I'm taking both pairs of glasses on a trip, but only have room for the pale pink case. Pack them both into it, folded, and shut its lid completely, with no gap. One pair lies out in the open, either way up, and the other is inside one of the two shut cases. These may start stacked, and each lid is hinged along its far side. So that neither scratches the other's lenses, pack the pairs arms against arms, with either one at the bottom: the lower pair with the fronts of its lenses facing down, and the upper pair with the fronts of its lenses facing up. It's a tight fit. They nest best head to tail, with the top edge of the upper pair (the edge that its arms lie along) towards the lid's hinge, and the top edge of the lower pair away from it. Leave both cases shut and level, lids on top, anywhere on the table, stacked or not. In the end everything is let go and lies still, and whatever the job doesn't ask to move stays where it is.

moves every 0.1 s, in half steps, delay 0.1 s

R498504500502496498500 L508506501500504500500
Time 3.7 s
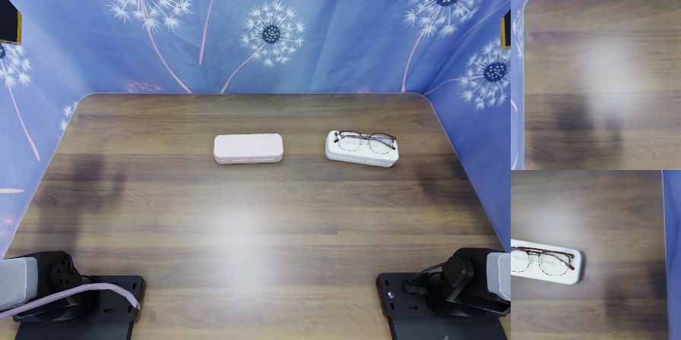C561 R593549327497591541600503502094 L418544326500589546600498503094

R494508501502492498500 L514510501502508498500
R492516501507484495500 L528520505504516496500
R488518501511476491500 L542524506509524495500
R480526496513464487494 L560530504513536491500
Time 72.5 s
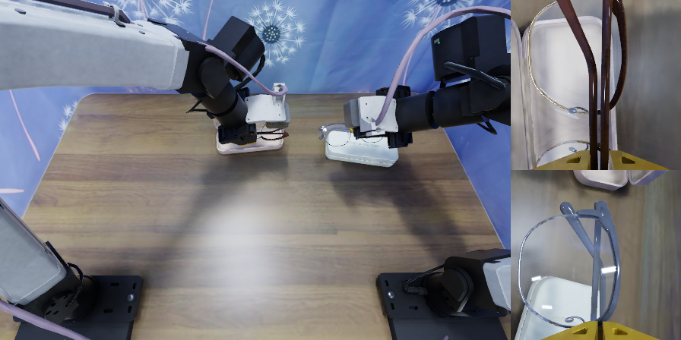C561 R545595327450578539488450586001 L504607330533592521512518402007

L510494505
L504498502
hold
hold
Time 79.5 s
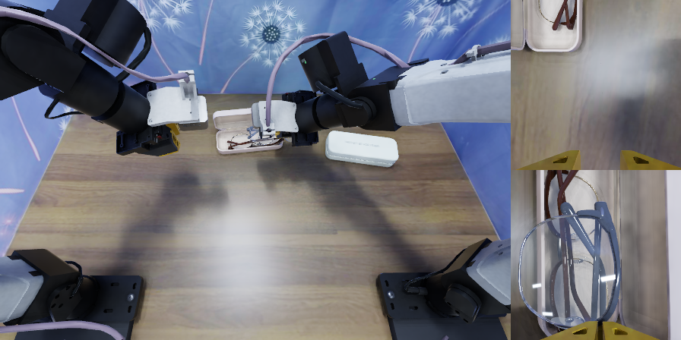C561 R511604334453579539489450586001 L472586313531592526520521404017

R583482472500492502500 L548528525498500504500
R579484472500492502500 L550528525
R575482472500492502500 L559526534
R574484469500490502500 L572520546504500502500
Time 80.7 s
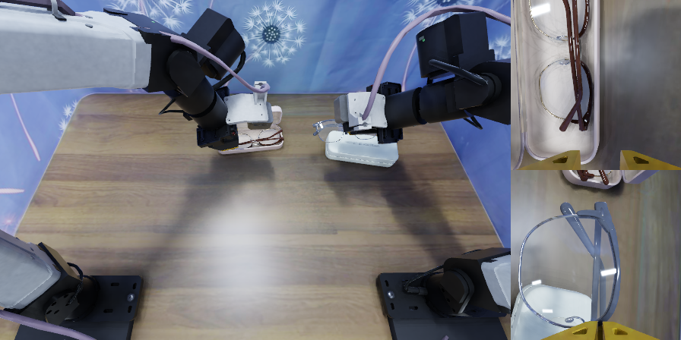C561 R544596330453579539490451586001 L495602326527594522517518403017

R522494478502492504500 L555520532
R516496482502492504500 L547514527504500500500
R510496483502494504500 L536512524504500500500
R504498482502494504500 L528514521504500502500
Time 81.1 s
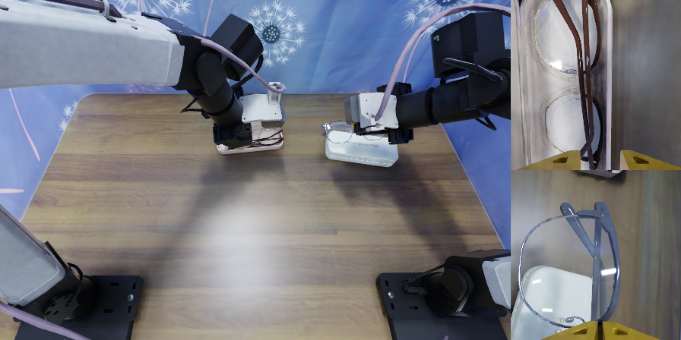C561 R547596329452579539489451586001 L501606329527594521517517403017

R504498482500494504500 L524516517502498502500
R504500482500496504500 L522516518
R504500482 L522516518
R501500486 L520516518502500500500
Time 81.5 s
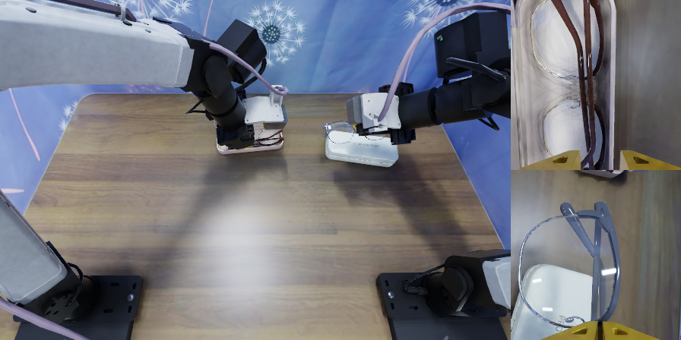C561 R548595329452578539488450586001 L501609330525595520518516403017

R499504490 L518516516
R499506492 L519510514
R500504496 L521502514
L521498514
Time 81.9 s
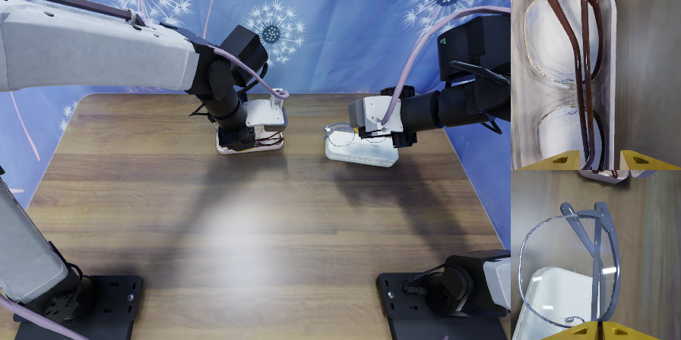C561 R548595327450578538488450586001 L501611330525595519517515403017

L523500514
L521500514
L515500512
L510500505
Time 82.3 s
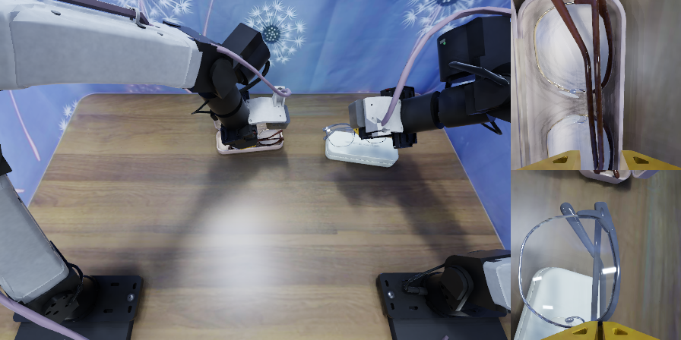C561 R548595327450578538488450586001 L503611332525595520518516403017

L506500503
L504500500
hold
hold
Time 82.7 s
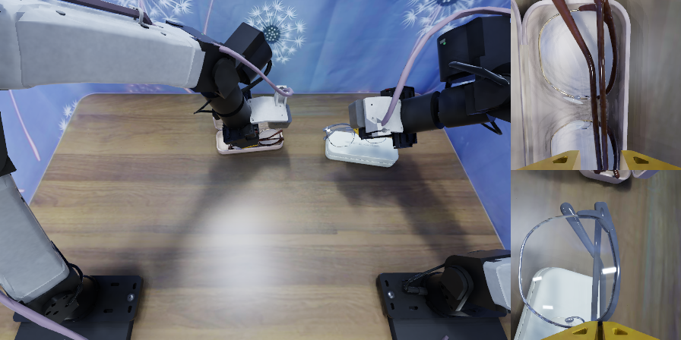C561 R548595327450578538488450586001 L504611332525595521518517403017

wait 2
L500508502500498502500
L500516504
L498524504498498504500
L494530503
L493528505496498504500
L493526505
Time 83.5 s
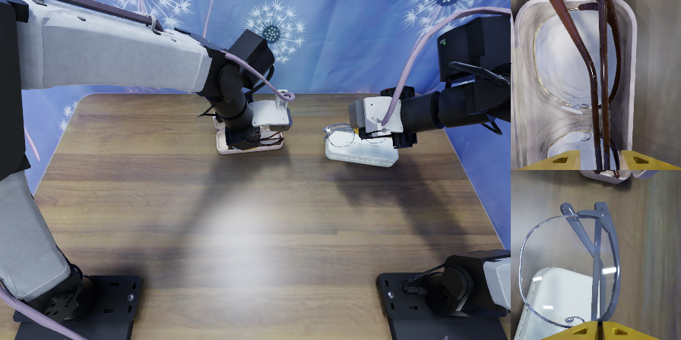C561 R548595327450578538488450586001 L504615333524595520518516403017

L493524505
L493520505
L492512503
L490510499
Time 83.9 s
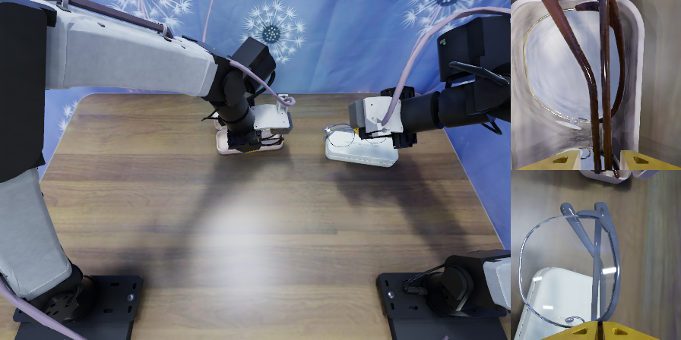C561 R548595327450578538488450586001 L505618334523595520518516403017

L490508497496498504495
L490508497496498504495
L490508497498498502494
L490504497498498502495
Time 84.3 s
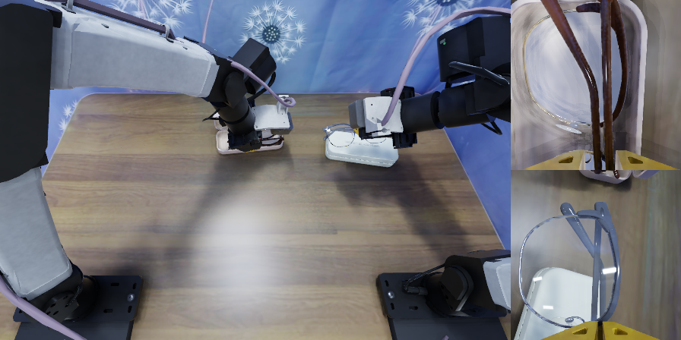C561 R548595327450578538488450586001 L505619334523595520518516403012

L490504495498500502495
L490504497498500502495
L488500497498498502495
L488496497498498502495
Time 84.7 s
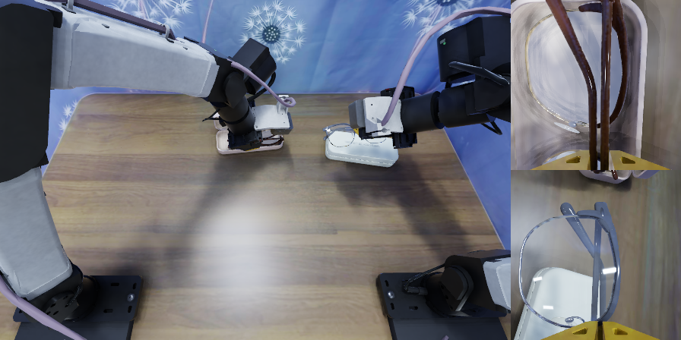C561 R548595327450578538488450586001 L505619334523595520518516403007

L482496498496498504506
L478496500496496504500
L480496502
L477496504
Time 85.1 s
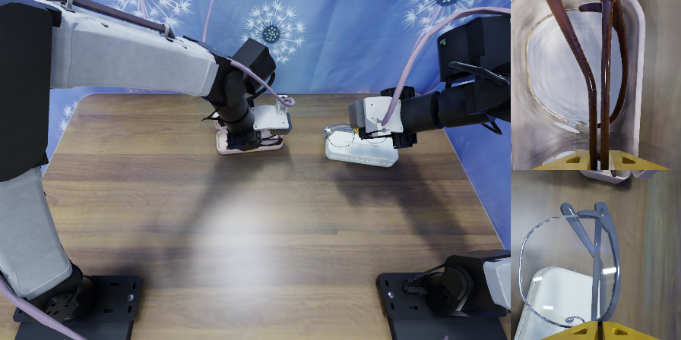C561 R548595327450578538488450586001 L504619334522596519518515403007

L471496505498494502500
L471496505498494504500
L474496503498494504500
L478496502
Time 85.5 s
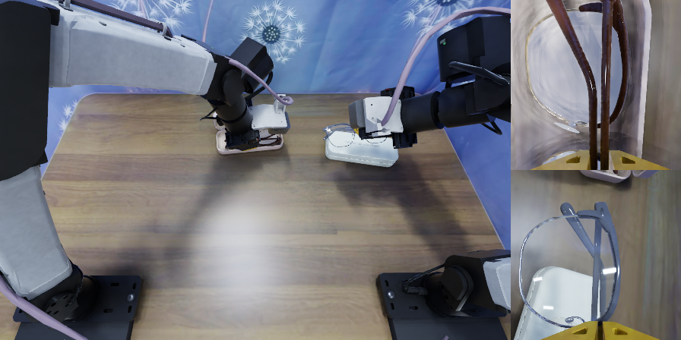C561 R548595327450578538488450586001 L503619334522596518519514403007

L480496502
L482496502
L482496502
L486496503
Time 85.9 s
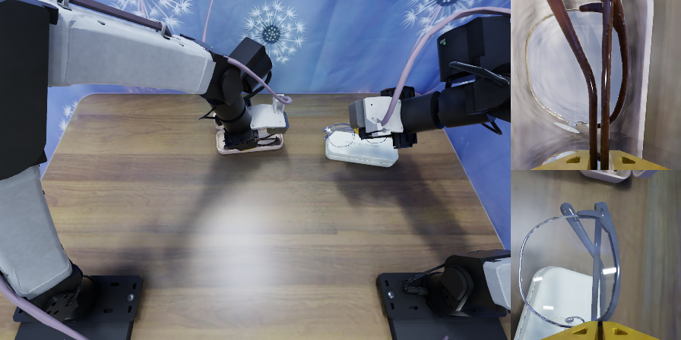C561 R548595327450578538488450586001 L502619334521596518520513403007

L492496501
L496496502
hold
hold
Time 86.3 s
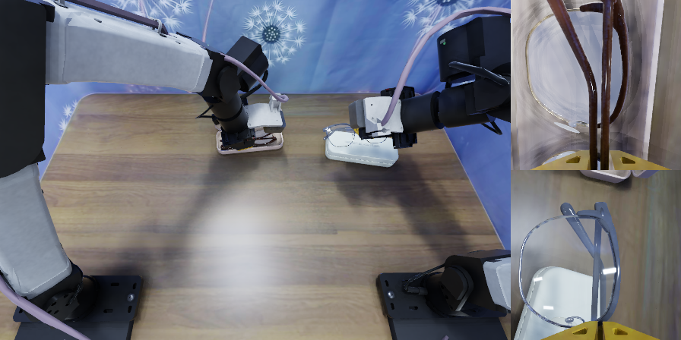C561 R548595327450578538488450586001 L501619335520596517521513403007

hold
L502496498
L502496498
L504496498
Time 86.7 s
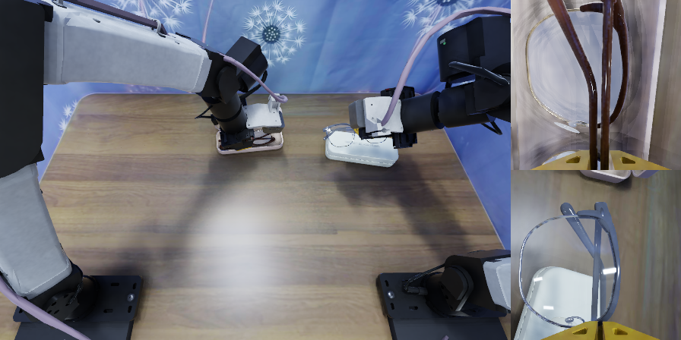C561 R548595327450578538488450586001 L500619334519597517521513403007

L504496498
L504496500
L504496500
L510498499500504496500
L516500498502504496500
L520502498502506496500
L522504498502506496500
L520508500502504496500
L516510500
L514512497
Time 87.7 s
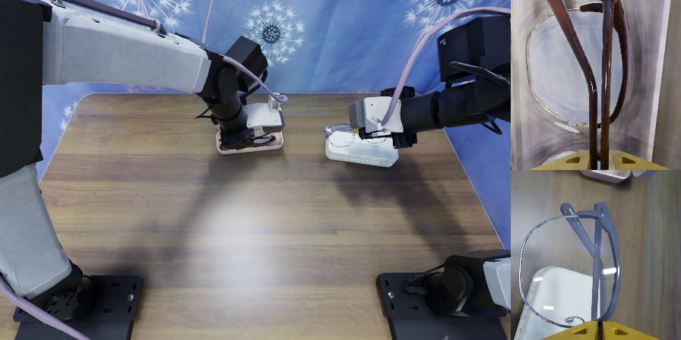C561 R548595327450578538488450586001 L500619335520596519522514403007

L513512495
L510510499500504498514
L508510503500502498510
L508510501
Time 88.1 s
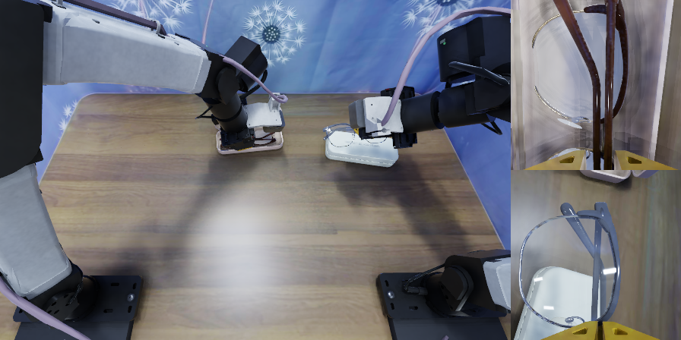C561 R548595327450578538488450586001 L500619335520596519522515403015

L510510499
L512502499
L512492499502504496500
L515474493505504494500
L517458490505506492500
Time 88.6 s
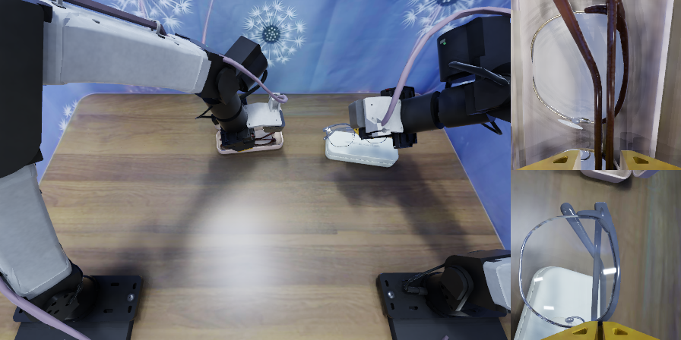C561 R548595327450578538488450586001 L500619335520596519522515404017

R490502501 L516434482507508491500
R478504500500498500500 L513422475509508491500
R480504502 L515440475507508493500
R466510500 L493456471502508496500
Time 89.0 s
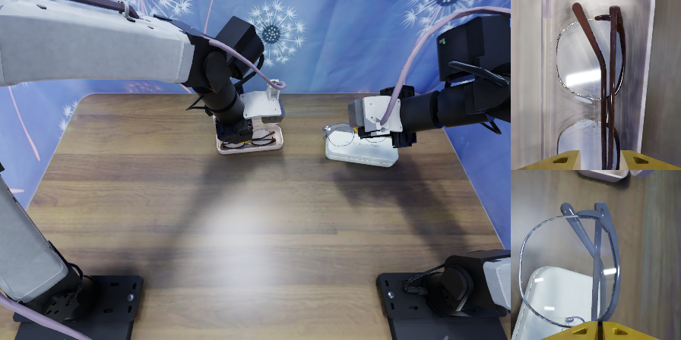C561 R547595327450578539488450585001 L500607334524594524522519404017

R455514503 L466472464498506500500
R449520503 L450474459
R441528502492502499500 L445468464500506496500
R433530505492502499500 L439468467500506496500
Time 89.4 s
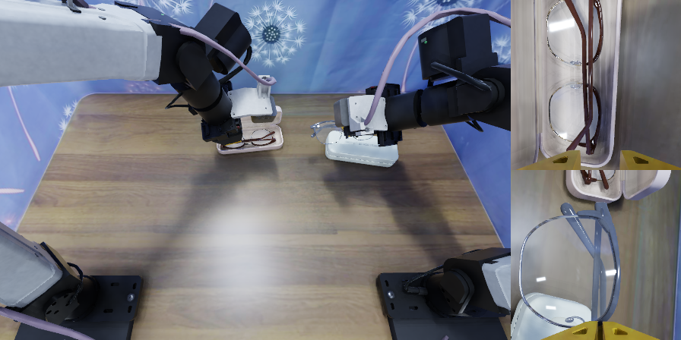C561 R540595329449577540486447584001 L494601328524594524521519404017

R429530507492504499500 L437474463498506498500
R425528510494506499500 L439476464498508498500
R422526512494506499500 L439478464498508498500
R422528512494506499500 L439478464498508498500
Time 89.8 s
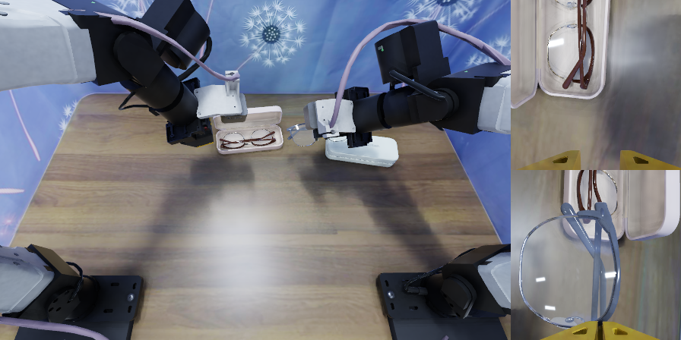C561 R528599330449577538485448584001 L482595322524594525523520405017

R420530512494506499500 L441478464498510498500
R416530511496506500500 L443478464498510496500
R421528510496506498500 L449480469498510496500
R427528508496506498500 L462486474498510496500
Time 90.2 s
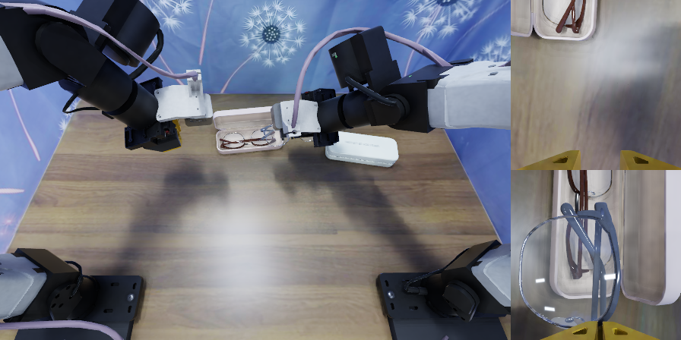C561 R515602332449577537484449584001 L469589316524594526523520405017

R437524509496506498500 L478492482498512496500
R447522509496506500500 L488498485496512498500
R455520507 L491500487496510498500
R461518504 L495502491496508498500
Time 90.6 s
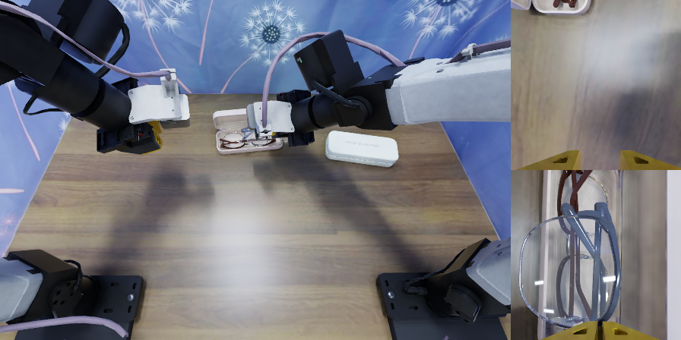C561 R505604334450578537485450585001 L463587313525593526522521405017

R466518500 L501504494496508498500
R470518499 L506506497496506498500
R472516499 L508508497494506497500
R472516499 L508508497494506495500
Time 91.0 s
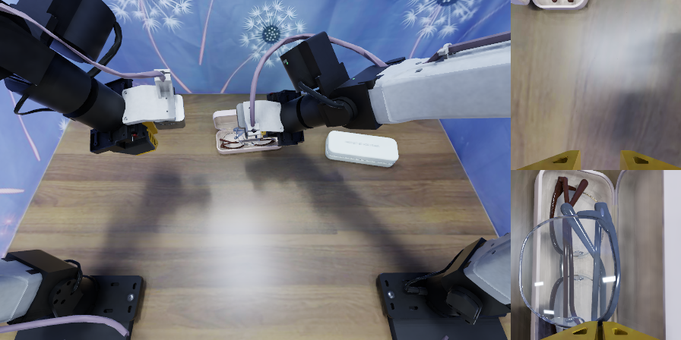C561 R501605335450578538486450585001 L462586313525593526521521405017

R472516499 L508508497496506496500
R472516497 L506508499496504498500
R478516496 L504506500
R484514496 L504506502
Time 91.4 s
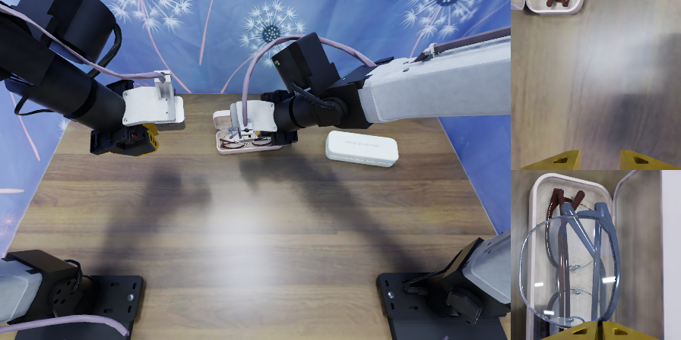C561 R498606335450578538486450586001 L462586312527593525520520404017

R488514497 L502504502
R488514497
R488514497
R488514495
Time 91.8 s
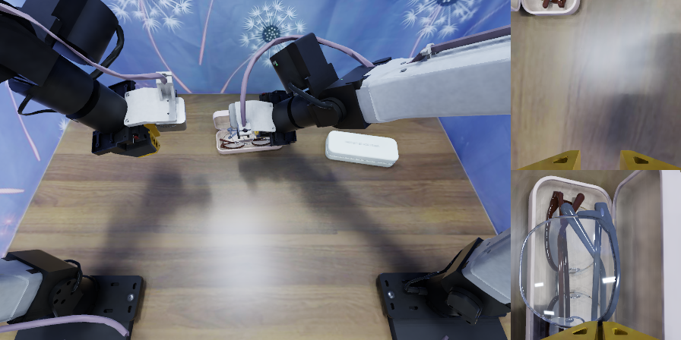C561 R498606335450578538487450586001 L463587312527593524519519404017

R492510495
R494506497
hold
hold
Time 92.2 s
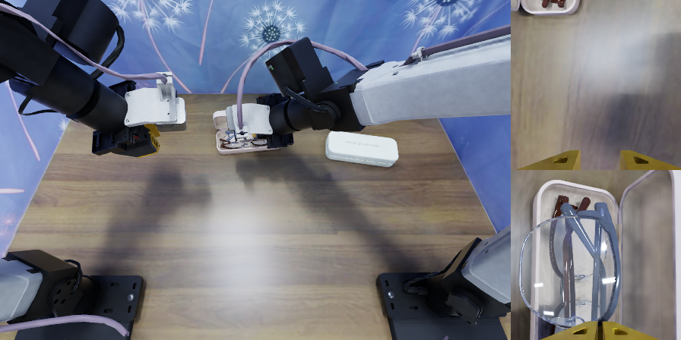C561 R497608335450578537486451586001 L463587312527593524519519404017

hold
hold
hold
R492506501504498500500 L500498502500500500540
R484512502504498502500 L500500502500500500540
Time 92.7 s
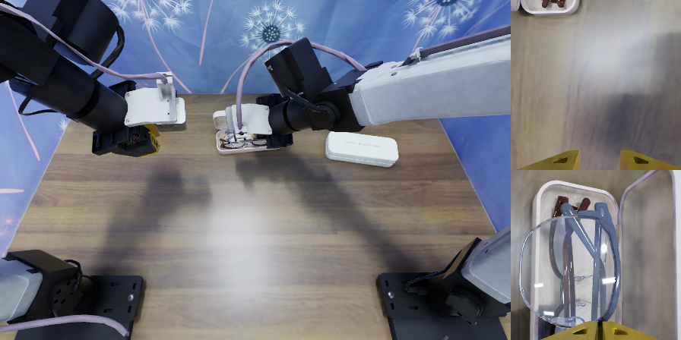C561 R496608335450578538487450586001 L463587312527593523519519404027

R485530510504502502500 L500498502500500500540
R492544521504504502500 L500496502502500500537
R500548522 L500496502502500500525
R508546515498506498500 L500496502502500500507
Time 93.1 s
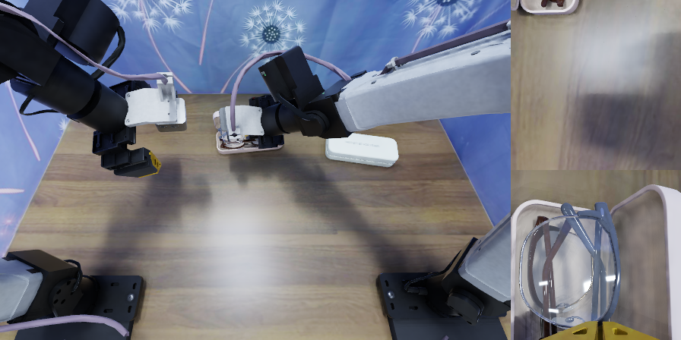C561 R492611338447574541488446583001 L463587312527594523519518404089

R510538515
R510530517500506500500
R511524511
R514522505
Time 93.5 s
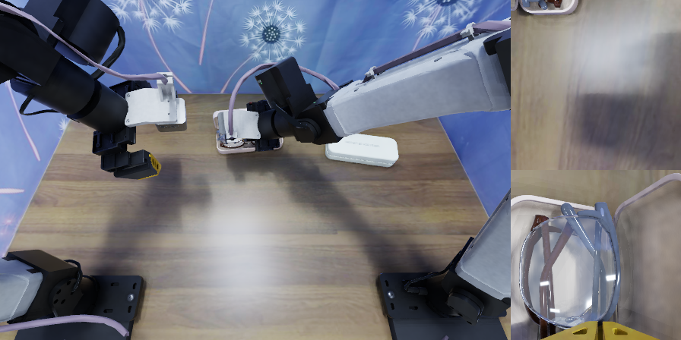C561 R491615340446573542490444583001 L463587312527594523519518404092

R516522502496502496514
R516522502496502496509
R516520502496502496500
R514510501
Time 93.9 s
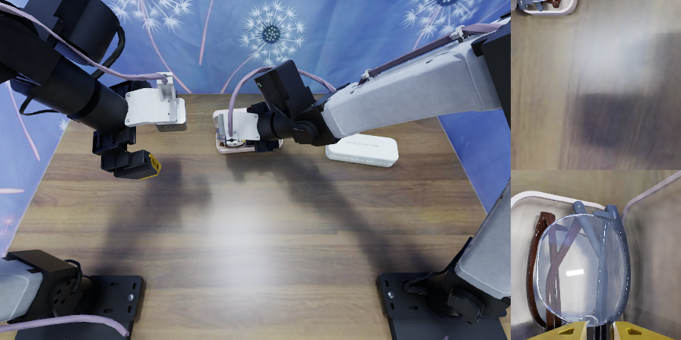C561 R491616340447573542490445583011 L463587312527594523519518404092

R511502495
R507496487496498496500
R506484477496496496500
R507470471496496496500
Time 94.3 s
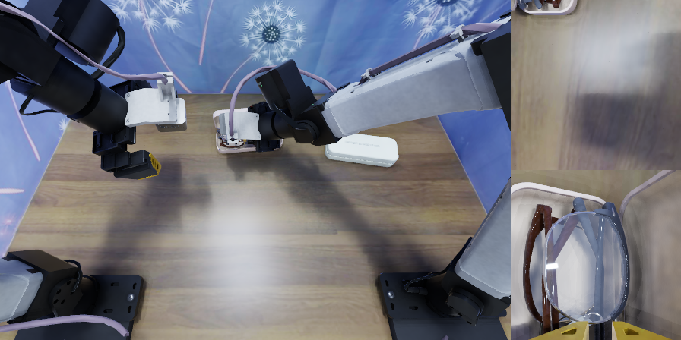C561 R492617340448574542490446583009 L463587312527594523519518404092

R506452464498496496500
R504438464500496498500
R495430467502496500500
R491432475502498498500
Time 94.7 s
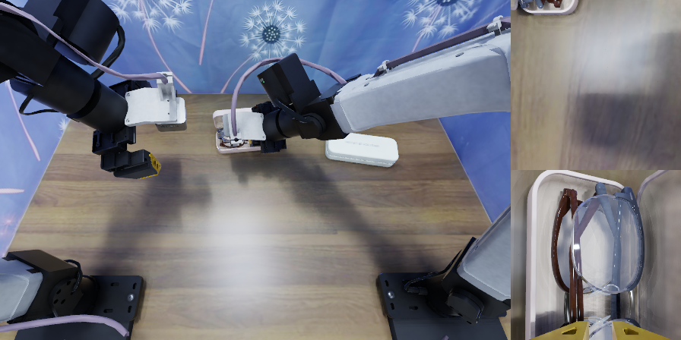C561 R495614336452579539487450586009 L463587312527594523519519404092

R490438483500502496500
R486434495504506498500
R484430500506508501500
R484436500508506501500
